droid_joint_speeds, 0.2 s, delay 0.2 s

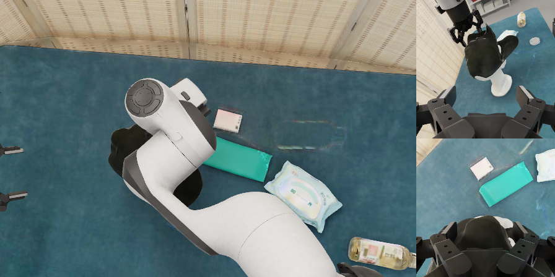R joints 25 6 16 -113 -14 120 45, 470 102 284, 14 -12 -98, -68 -73 0, 80. L joints -11 -42 62 -141 -22 100 94, 317 417 365, 36 -79 -49, -90 -15 -42, 85. Camera 138 -1 1377, 28 3 -96, 12 -99 0

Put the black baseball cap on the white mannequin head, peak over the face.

[-0.01, -0.01, 0.00, -0.01, 0.00, 0.00, 0.00, 0.00, 0.00, 0.00, 0.00, 0.00, 0.00, 0.00, 0.00, 0.00]
